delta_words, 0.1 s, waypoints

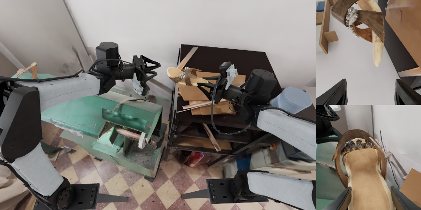R 183 419 386, -77 18 61, 63 7 77, 40. L -3 402 437, 93 18 31, -22 97 10, 51. Camera 934, 1 83 55, 100 -2 0

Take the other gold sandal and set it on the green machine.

R left 1 up 12 away 3 tipaway 1 tipleft 1 close 18 L right 7 down 3 near 4 cw 1 close 1
